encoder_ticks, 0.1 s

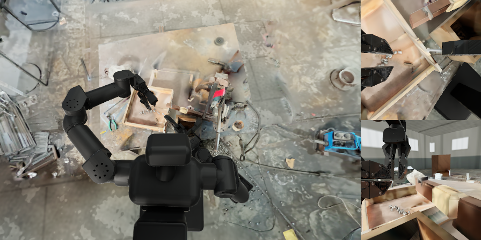R joints 16 -31 37 -127 -100 -3 -13, 353 49 183, 69 69 -22, -16 -15 -98, 5. L joints -96 46 -111 -95 13 -2 -70, 426 158 173, -19 -18 -96, -71 70 1, 26. Camera 1 -44 1254, 30 1 -95, 6 -100 1
2224,1696,2473,605,905,2018,1895,5,960,2571,786,971,2195,2025,1253,26

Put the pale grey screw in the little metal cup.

2280,1635,2440,559,886,2011,1932,0,959,2570,784,967,2179,2029,1258,26
